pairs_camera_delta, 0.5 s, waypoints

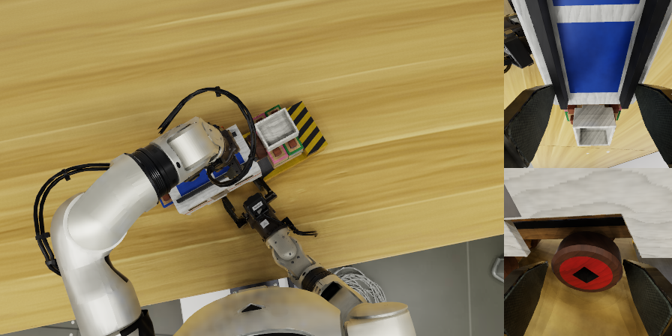R -32 34 873, -58 -73 36, 80 -58 14, 63. L -39 -25 737, 21 4 98, -48 -87 14, 64. Camera 894, 0 -20 -98

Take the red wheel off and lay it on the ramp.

R: position x=+0 y=+0 z=+1 rotation rx=-0.1 ry=-0.3 rz=+0.2 grip=-40 | L: position x=+0 y=+0 z=+0 grip=-41
